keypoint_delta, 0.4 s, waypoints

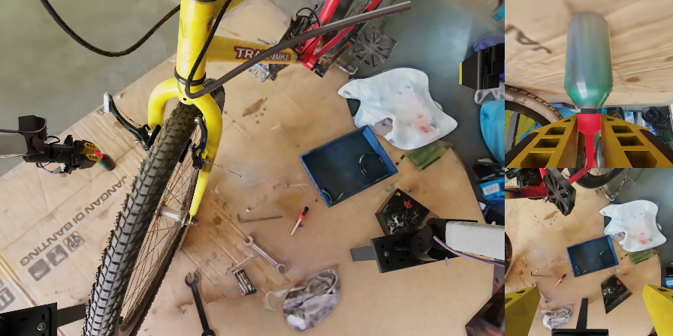R 451 404 328, -10 88 47, 98 0 20, 94. L -423 958 352, 70 68 23, -33 2 94, 19. Camera 1061, 8 94 32, 100 -9 0

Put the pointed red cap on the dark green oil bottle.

R500500500 L501501499486501534511500466
